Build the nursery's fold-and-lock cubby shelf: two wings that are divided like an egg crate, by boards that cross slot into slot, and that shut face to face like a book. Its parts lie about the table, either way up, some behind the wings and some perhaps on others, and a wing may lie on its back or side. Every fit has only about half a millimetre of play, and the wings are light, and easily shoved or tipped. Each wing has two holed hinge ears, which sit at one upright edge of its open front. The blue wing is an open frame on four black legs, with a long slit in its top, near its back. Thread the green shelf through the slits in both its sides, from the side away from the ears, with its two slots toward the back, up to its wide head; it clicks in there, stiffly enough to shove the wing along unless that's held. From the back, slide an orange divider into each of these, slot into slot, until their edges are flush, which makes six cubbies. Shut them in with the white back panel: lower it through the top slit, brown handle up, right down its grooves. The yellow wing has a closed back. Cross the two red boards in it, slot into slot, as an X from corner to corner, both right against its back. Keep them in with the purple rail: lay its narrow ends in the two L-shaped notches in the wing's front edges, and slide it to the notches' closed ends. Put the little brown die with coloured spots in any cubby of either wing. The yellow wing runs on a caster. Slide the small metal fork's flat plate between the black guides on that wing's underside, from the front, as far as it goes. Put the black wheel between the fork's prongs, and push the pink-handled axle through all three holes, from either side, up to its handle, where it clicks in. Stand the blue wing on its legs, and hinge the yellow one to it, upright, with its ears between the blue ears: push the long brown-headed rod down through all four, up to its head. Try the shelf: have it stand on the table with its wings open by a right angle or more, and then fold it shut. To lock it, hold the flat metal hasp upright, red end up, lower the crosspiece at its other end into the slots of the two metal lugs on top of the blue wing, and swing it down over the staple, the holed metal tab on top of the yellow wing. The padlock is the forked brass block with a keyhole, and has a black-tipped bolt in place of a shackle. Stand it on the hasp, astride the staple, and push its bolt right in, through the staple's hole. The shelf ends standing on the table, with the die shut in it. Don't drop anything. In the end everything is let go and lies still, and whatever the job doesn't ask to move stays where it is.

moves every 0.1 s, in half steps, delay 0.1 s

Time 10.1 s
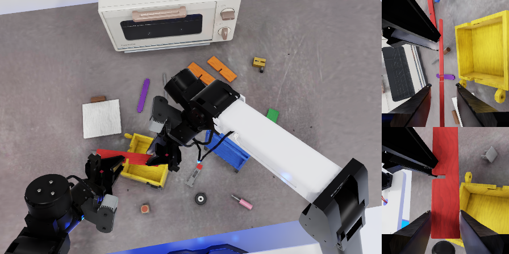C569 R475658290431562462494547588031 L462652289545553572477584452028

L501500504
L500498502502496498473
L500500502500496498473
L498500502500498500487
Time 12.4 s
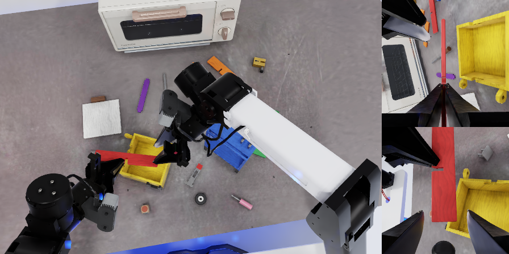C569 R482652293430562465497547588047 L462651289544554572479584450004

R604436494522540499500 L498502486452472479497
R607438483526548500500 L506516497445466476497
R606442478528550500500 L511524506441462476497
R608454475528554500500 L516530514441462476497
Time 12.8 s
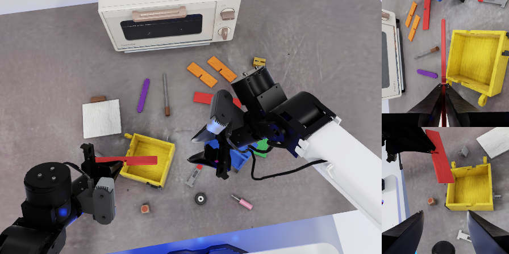C569 R502640290424564492519534592047 L462650288541567562499568427004

R613462471530556500500 L520530519441462476497
R617476470530558500500 L522536517441462476497
R621486470530560502500 L526540516441462476497
R621502470530560502500 L526546514447466476497
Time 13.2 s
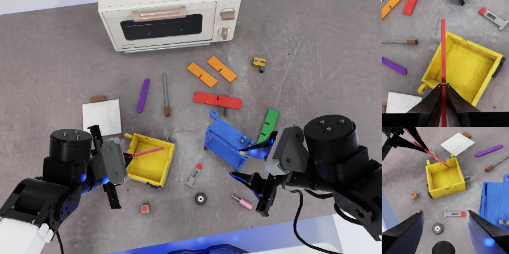C569 R524634282427562530549516586047 L466656293539581543526535410004

R623512473530562502500 L523552511451468477497
R599530487528556502500 L515554506462476483496
R574542502524550501500 L508552503471482488496
R539538513518536500500 L504538501485490492496
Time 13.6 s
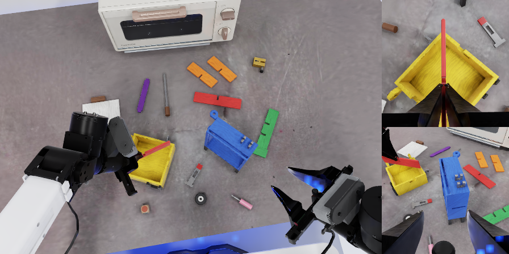C569 R544639277443553563575503566047 L470666295543586526545505411005

R515524520514524502500 L504526503495496495496
R506504517510514503500 L504512503
R507492511507510505500 L502506500
R505488507505506505500
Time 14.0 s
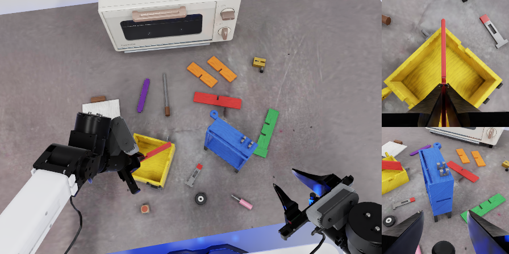C569 R547645279451550572582499557047 L470670295544587524548500412005

R505492505504506503500
R505492505504504503500
R505492505504504503500
R504494503
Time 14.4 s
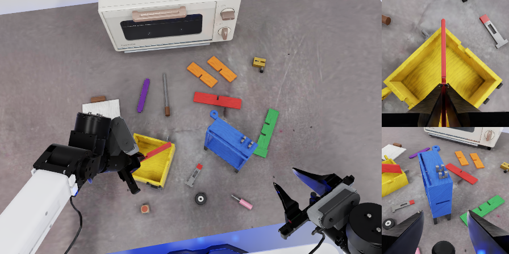C569 R547644280452549573583499556047 L470670295544586524548500412005

hold
hold
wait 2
L500500500500500498496
L500498500503500494496
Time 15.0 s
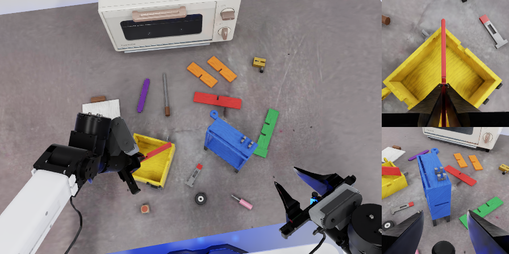C569 R547644280452548573583499555047 L470670295545586524548499412005

L500498502503500492496
L499494504503498492496
L501498504503500494496
L500502502503500496496
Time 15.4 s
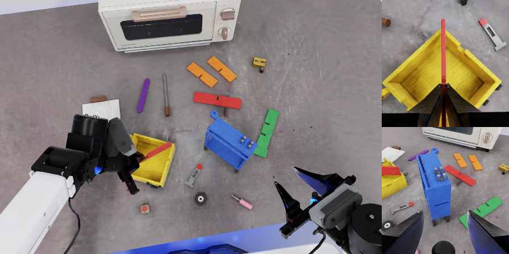C569 R547644280452548573583499555047 L470671295548584525548498412005

L498504500
L496506499
L496502499
L494500499
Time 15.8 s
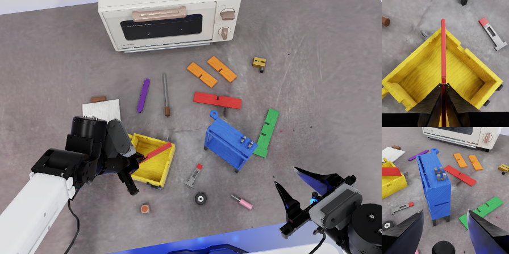C569 R547644280452548573583499555047 L470672295549583525548498412005

L496500499
L498502500499500504496
hold
L498502500497500506496
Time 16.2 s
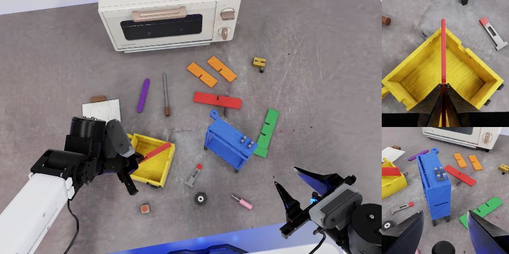C569 R547644280452548573583499555047 L470672295549583525548498412005

L498502500497500506496
L498504498497500508496
L498504500499500508496
L496504499499500506496
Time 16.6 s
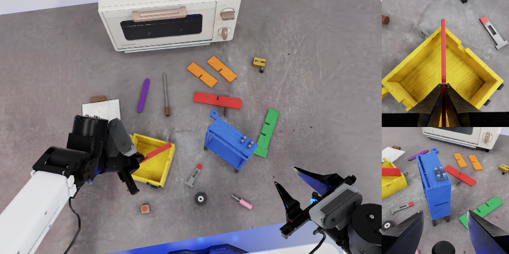C569 R547644280452548573583499555047 L470672295547585524548498412005

L496508497
L498510498497500506496
L498510498
L496510497
L496510497
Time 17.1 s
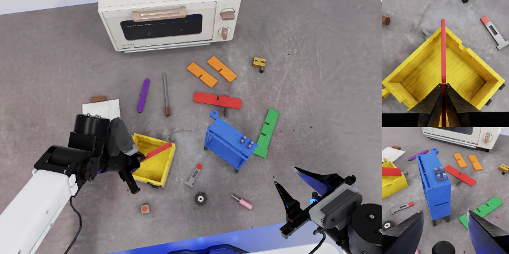C569 R547644280452548573583499555047 L470672296547585524548498412005

L496510497
L495510495
L495510495
L497510495
L497508495
L498504498
hold
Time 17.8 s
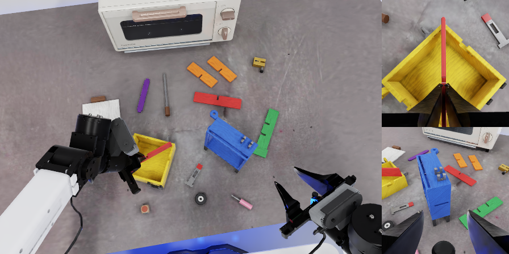C569 R547644280452548573583499555047 L470673296545586524548499412005

hold
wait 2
L500494500
L502488500
L506480503
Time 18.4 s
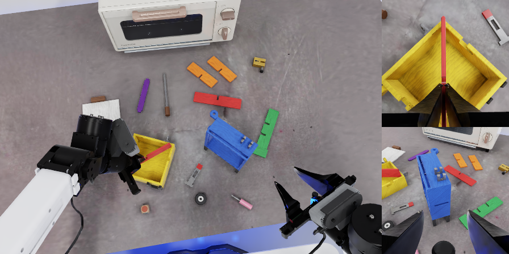C569 R547644280452548573583499555047 L469673295543587522548498412005

L507474505502500498496
L507478507
L509484507
L507492507503500494496
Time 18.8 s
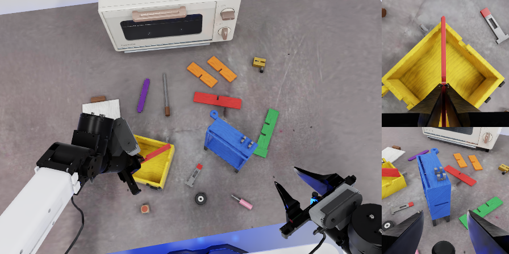C569 R547644280452548573583499555047 L469672295542588521548498413005

L505496507503500494496
L503494506503500494496
L501492504505500495496
L501490504503500496496
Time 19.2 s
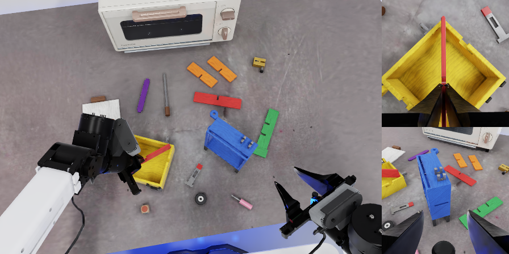C569 R547644280452548573583499555047 L469673294541589521549498413005

L503490506
L503490506502500498496
L505492509
L503492508502500500496
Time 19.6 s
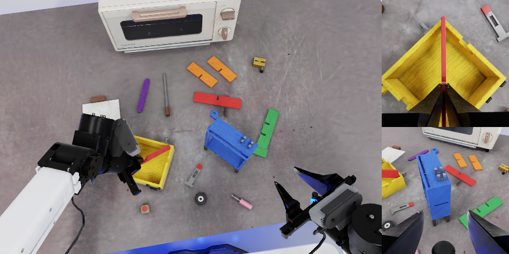C569 R547644280452548573583499555047 L469673294541589520549497413005

L505492509
L505494507502500502496
L505494507
L505496507502500500496
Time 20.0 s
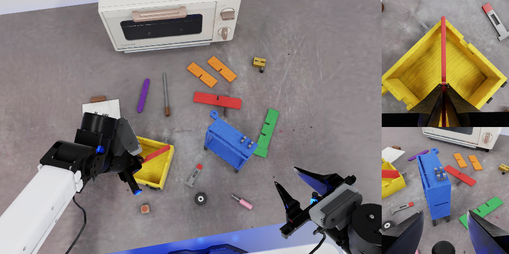C569 R547644280452548573583499555047 L469673294539590520549498413005

L505498507
L505498507
L505494507
L505492507
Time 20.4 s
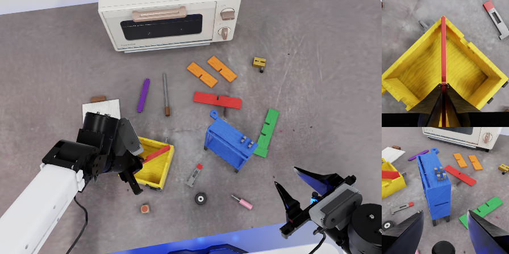C569 R547644280452548573583499555047 L469674294538591519549498413005

L505492507
L505494507
L505494507
L505494507
L505494507
L503494505
L504496503
L504496503
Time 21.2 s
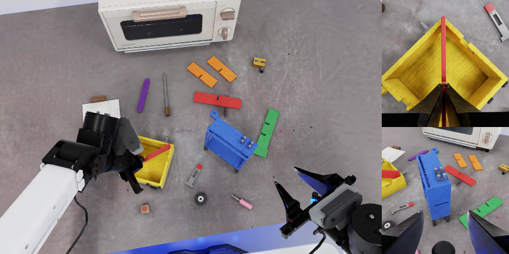C569 R547644280452548573583499555047 L469674295538590520549499413005

L504496503
hold
hold
hold
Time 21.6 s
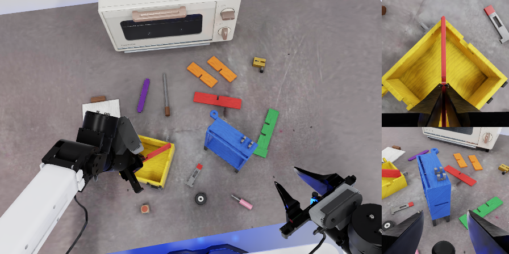C569 R547644280452548573583499555047 L470673295539590521549499413005

L500506500
L500512500
L500512500
L498516498
L496520497
L496518497
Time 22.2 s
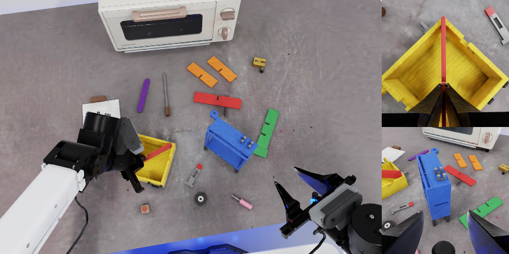C569 R547644280452548573583499555047 L470675296540589521549499413005

L496518497
L496520497
L496520497
L496518497
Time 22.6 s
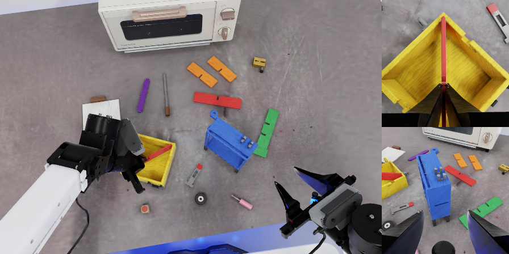C569 R547644280452548573583499555047 L470677296540589521549499413005

L496520497
L494518497
L495518495
L494518497
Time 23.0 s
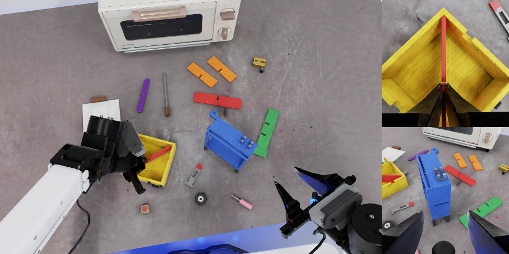C569 R547644280452548573583499555047 L470679296540589521549499413005

L494518497
L494518497
L494512497
L494510497
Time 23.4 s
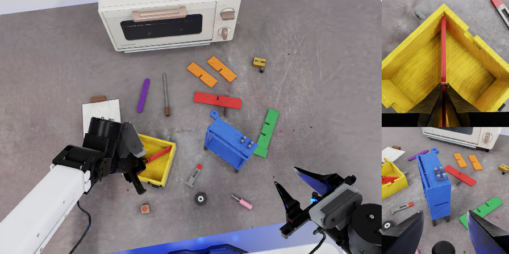C569 R547644280452548573583499555047 L470681296540589521549499413005

L494508497
L495508495
L495508495
L495508495
L494506497
L500500500500500500496
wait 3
R505484497499494496500 L500500500500500500517
R509466495497490494500 L500500500500500500517
R497468534492472485507 L490482497500500500512
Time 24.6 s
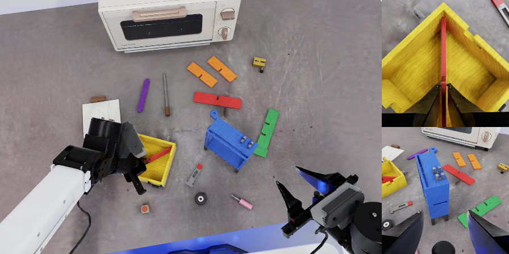C569 R548642280452549573583499556047 L470682296540589521549499413014

R488486573485460476507 L483464492
R475512595485454476500 L472438480505494497500
R468524601489454478500 L468424469509488493500
R470538603491458481500 L463410448516474484500
